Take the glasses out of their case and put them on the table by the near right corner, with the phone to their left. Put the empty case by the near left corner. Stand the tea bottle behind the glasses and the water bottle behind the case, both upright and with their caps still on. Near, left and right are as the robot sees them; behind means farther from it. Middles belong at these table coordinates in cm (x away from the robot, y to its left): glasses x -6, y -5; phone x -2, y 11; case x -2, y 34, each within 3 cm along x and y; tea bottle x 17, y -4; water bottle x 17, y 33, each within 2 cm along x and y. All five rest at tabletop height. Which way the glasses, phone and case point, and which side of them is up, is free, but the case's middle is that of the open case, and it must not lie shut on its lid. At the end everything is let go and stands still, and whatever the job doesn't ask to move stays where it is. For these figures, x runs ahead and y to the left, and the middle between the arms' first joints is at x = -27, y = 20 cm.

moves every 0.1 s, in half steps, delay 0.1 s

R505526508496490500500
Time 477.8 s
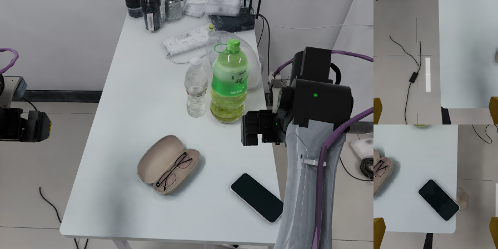C551 R544627345500588547600500500093 L409626351502588547600500494093

R509554513492482501500
R509580511486468499500
R507588509486458499500
R501558510494464500500
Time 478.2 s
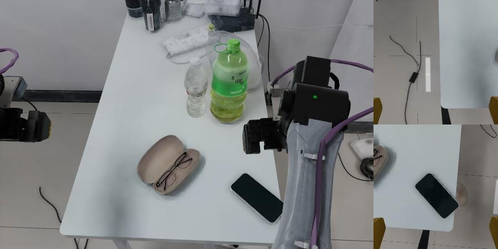C551 R546638345497592539600500509093 L409626351502588547600500494093

R500554506496460500500
R500560506496456498500
R498554504496462500500
R498564502492460499500
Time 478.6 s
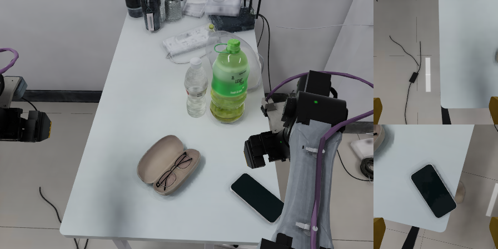C551 R547647345492594533597500524093 L409626351502588547600500494093

R500570504494458499500
R500560502496464498500
R500568500494462499500
R502570502494460497500
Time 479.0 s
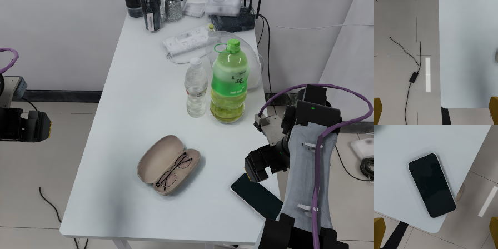C551 R547658344489596525591499541093 L409626351502588547600500494093

R500566500494464499500
R502572496492464497500
R504568496496466494500
R505566494496468494500
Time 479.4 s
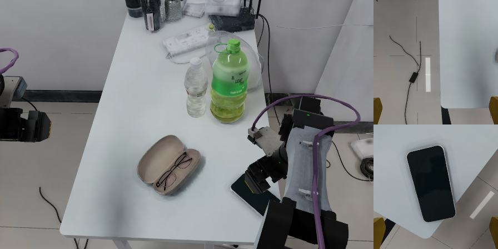C551 R547669343487597519583500556093 L409626351502588547600500494093

R506554496496474494500
R506544498496480494500
R506538496498484496500
R501536494496488496500
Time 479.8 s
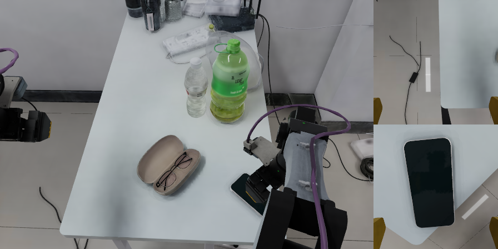C551 R548676343488598516576498565093 L409626351502588547600500494093

R499532492496490498500
R499530492496492498500
R499526488494492500500
R497526484492492501500
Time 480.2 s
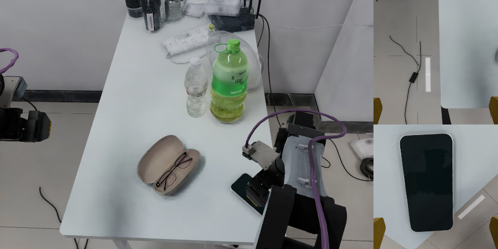C551 R548680343489598516574497567093 L409626351502588547600500494093

R495524482490492503500
R495520482490494503500
R495516484492496503500
R495512486494496502500
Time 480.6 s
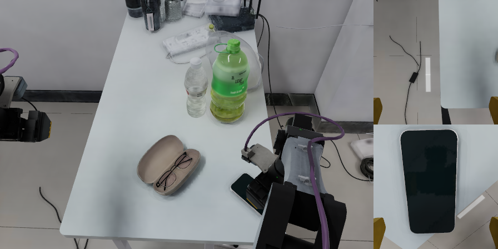C551 R548682343489598514573498568093 L409626351502588547600500494093

R495510486494496502500
R495510486494496502500
R495510486494498502500
R495508486494498502500
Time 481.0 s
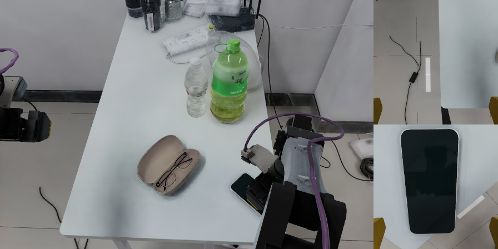C551 R548682342489598514572498569093 L409626351502588547600500494093

R495508486494498502500
R495508486494498502500
R495508486494498502500
R495508486494498502500
R495508486494498502500
R495506488494498502500
R497504492
R498504494
R498504494
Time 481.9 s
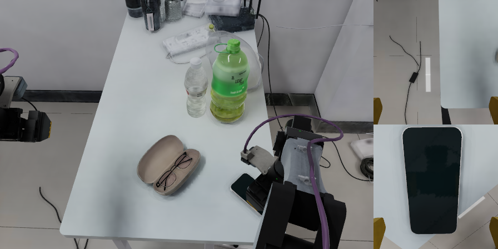C551 R548683342488598513572499570093 L409626351502588547600500494093

R498504494
R498502496
R498502496
R498502496
R498502496
R498502496
R498502496
R498500496
R498500496
R498500496
R498520504502500500500
R497540510504500498500
R497558512
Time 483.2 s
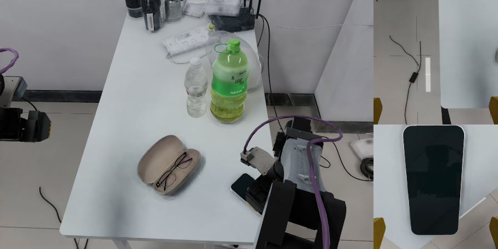C551 R548686341488599512572500570093 L409626351502588547600500494093

R501562516506502498500
R502552520508502497500
R504544522510502497500
R502538520508502497500
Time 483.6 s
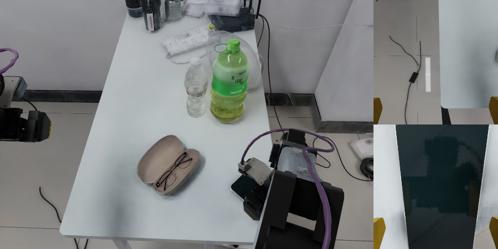C551 R547696340487599510572502570093 L409626351502588547600500494093

R499538514506502498500
R499524510504502498494
R496516504502502500494
R494516502500502500488
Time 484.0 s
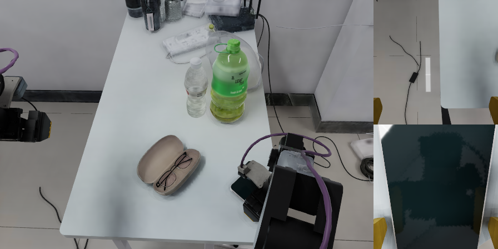C551 R548698341489599512572500570088 L409626351502588547600500494093

R492518501500502502488
R494498504502502502488
R495474508504502500488
R495474506504502500488
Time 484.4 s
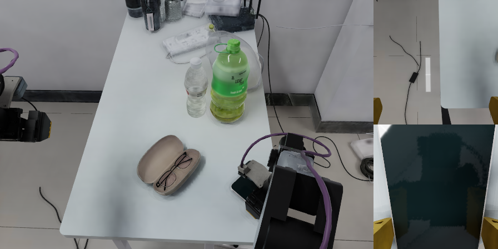C551 R548698341489599512572500570074 L409626351502588547600500494093

R494474504502502500494
R494456504502502500494
R494436502504502502494
R494414502504502500504
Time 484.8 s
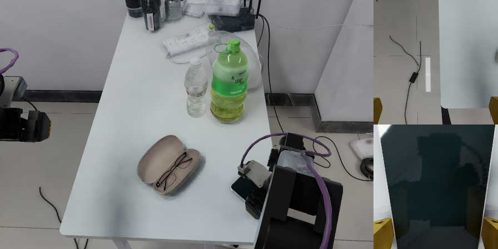C551 R548698340488599510572502570074 L409626351502588547600500494093

R495398508508502499500
R497392512512502497500
R497394512512502497500
R495420506508502499500
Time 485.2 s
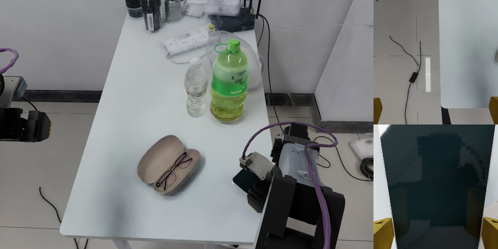C551 R548686342489599513572499570074 L409626351502588547600500494093

R492442503506502500500
R492470499
R492480499502502502500
R494486502
